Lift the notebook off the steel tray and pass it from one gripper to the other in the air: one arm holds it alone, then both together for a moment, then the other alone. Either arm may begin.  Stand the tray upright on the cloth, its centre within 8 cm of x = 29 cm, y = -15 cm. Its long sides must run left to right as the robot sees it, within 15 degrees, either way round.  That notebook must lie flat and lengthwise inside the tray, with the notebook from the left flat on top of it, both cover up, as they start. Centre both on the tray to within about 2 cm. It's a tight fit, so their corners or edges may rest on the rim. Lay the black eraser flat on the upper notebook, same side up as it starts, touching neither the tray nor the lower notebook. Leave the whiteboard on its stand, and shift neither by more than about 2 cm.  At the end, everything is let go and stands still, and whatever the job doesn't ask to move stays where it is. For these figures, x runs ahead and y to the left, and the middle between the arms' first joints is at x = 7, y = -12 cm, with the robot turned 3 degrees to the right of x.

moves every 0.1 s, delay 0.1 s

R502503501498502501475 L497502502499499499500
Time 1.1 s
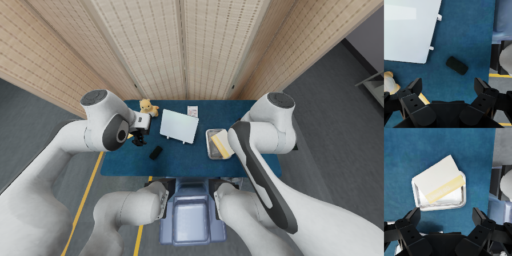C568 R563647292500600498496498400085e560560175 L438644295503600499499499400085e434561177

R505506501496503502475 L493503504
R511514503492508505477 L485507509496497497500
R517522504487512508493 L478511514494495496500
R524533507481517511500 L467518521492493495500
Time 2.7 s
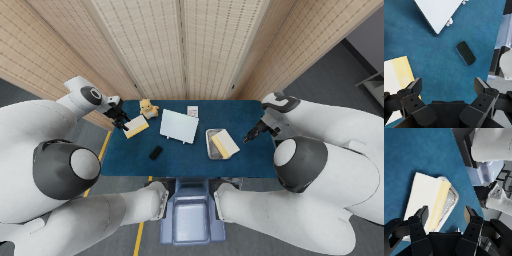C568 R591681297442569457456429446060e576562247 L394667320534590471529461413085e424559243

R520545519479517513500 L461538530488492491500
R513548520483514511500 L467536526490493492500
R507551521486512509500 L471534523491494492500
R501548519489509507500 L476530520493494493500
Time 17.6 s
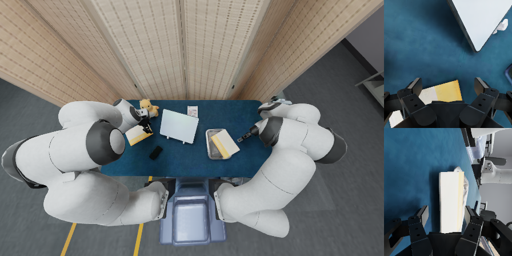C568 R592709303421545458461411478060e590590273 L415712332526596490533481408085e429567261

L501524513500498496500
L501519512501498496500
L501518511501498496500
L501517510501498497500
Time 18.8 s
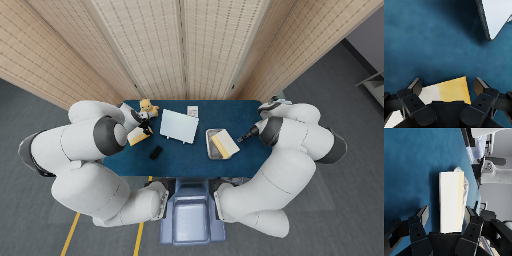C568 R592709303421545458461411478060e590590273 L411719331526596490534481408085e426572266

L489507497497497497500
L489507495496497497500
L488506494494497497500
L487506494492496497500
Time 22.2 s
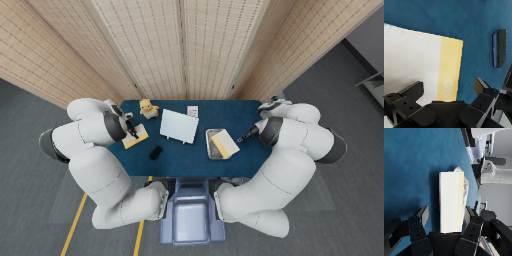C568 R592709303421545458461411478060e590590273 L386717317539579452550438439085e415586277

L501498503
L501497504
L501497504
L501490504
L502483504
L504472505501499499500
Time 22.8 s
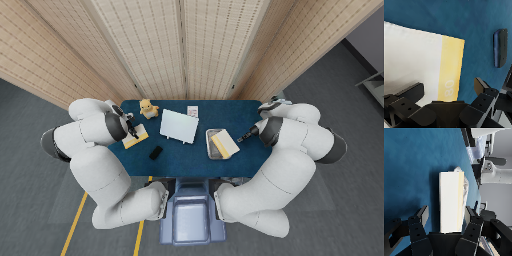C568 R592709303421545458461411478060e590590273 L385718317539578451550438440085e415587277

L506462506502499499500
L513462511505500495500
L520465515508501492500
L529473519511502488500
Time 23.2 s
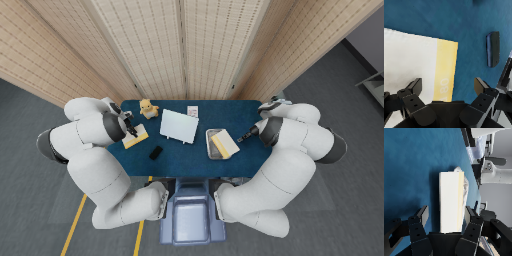C568 R592709303421545458461411478060e590590273 L386712318540578451549437440085e415585276

L536480523514502485500
L540485525515502482500
L540487525516502482500
L536488523515502483500
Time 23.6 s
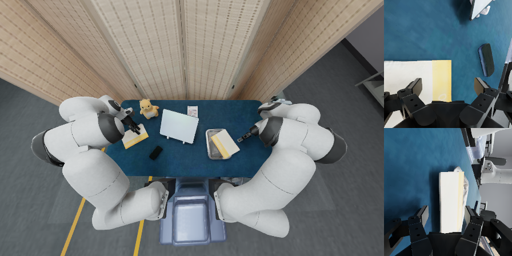C568 R592709303421545458461411478060e590590273 L394708324548577458540438433085e415583274

L532490522514501484500
L525497517511501488500
L519505513509500490500
L513512509506500493500
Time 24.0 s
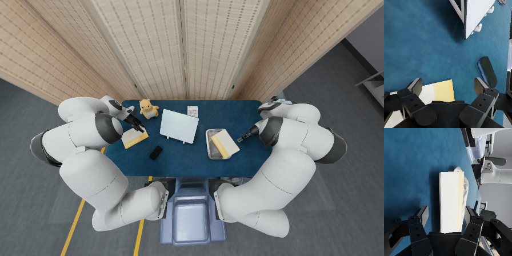C568 R592709303421545458461411478060e590590273 L402708329557574464531440426085e414584274

L508517508505500495500
L505517508505500497500
L504514509505499498500
L504511510505499498500
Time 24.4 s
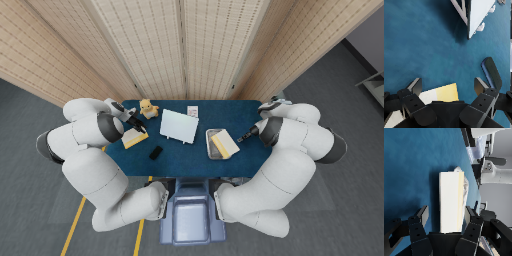C568 R592709303421545458461411478060e590590273 L403713328559572464528439426085e412586276

L503510509505499498500
L498508506505499498500
L493506503505499499500
L488505500504499501500
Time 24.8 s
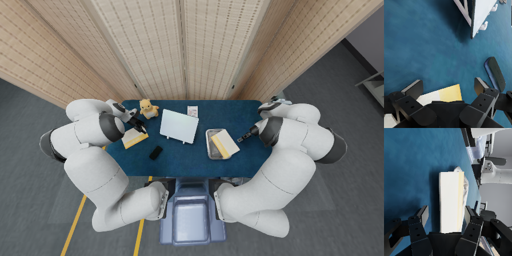C568 R592709303421545458461411478060e590590273 L404716329559572464528439426085e412588277

L485503498502499503500
L484502496500499506500
L484502494499500508500
L484502493497500509500
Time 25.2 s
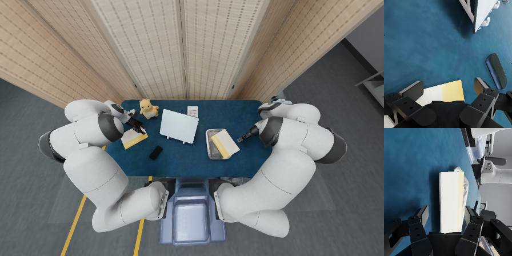C568 R592709303421545458461411478060e590590273 L400717328559573464530440426085e411588277

L485501492496500510500
L486500492495500511500
L486500491495500512500
L485501491495500512500
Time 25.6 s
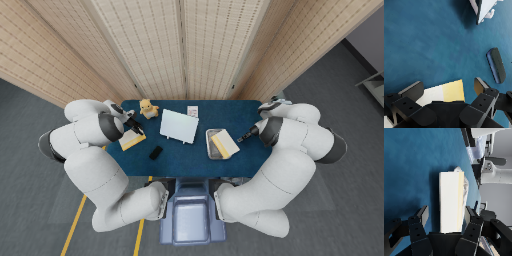C568 R592709303421545458461411478060e590590273 L396717325554575461534438429085e411588277

L485500490495500511500
L485500490495500511500
L486500489495500511500
L485500489495500511500
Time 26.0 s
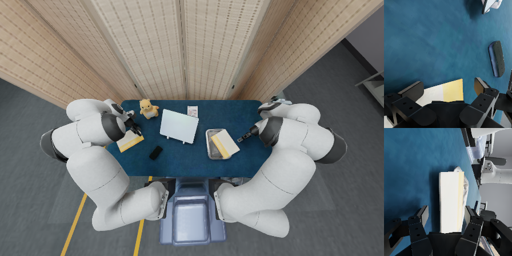C568 R592709303421545458461411478060e590590273 L392717323547577457540437433085e413588277

L485501489495500510500
L483501487496500509500
L481501485496499508500
L479501483498498506500
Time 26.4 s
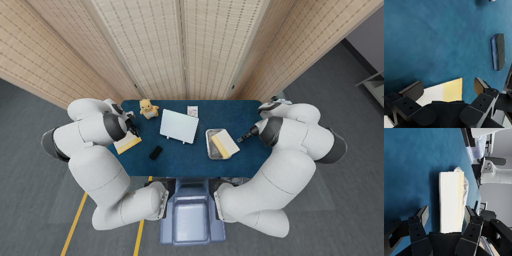C568 R592709303421545458461411478060e590590273 L387717320542577452546437437085e413588278

L478501482499498504500
L481500483500498503500
L485500485
L492500490
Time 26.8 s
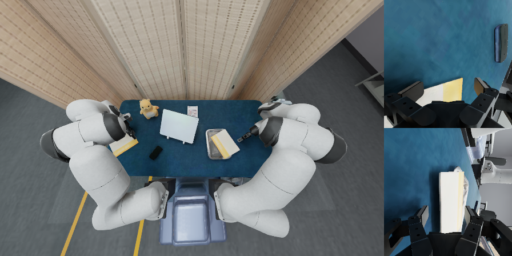C568 R592709303421545458461411478060e590590273 L380718315540577451550437441085e413589278

L497500494
L500500496
L501500497
L501499497
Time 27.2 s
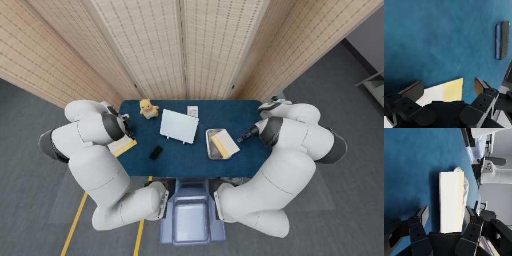C568 R592709303421545458461411478060e590590273 L379718314540577451551437441085e412589277

L501499497
L501499497
L501499497
R495501497 L496498495
R491502495 L491497492
R487502492 L484497488502500500500
R484503491 L478497485502498500500
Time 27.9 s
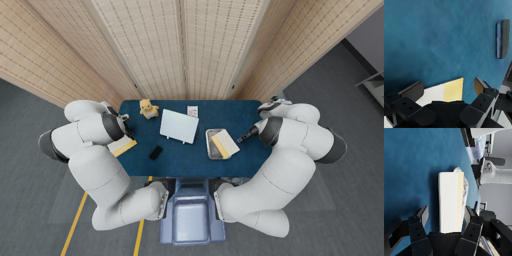C568 R591710303421544457461410479060e590590274 L378718313540578451550437441085e411589277

R484502492 L476496483502497500500
R484501493 L476497483502496500500
R484499494 L478497483502497500500
R484498495502501499500 L479497483501497500500
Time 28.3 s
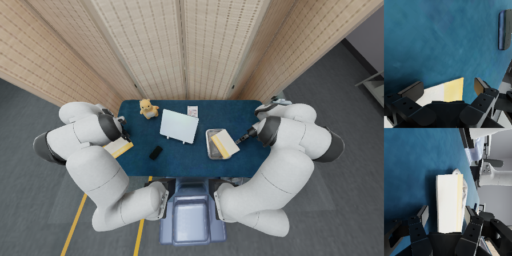C568 R588711300422543455462410480060e588590274 L370718309541578453553438442085e409588276

R484496496503502499500 L481498483501497500500
R483495496503502498500 L481498483501497500500
R483496496503503498500 L482498482502497499500
R483496497503503499500 L482499482502497499500
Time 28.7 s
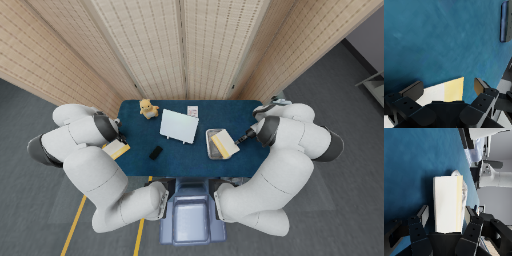C568 R585712298422543454462410480060e587589274 L364717304542578454555438444085e406588275

R485496499503503499500 L484499484501497499500
R488496501503503499500 L487499487
R493493504502503500488 L493499492
R496491506502503502488 L497499496
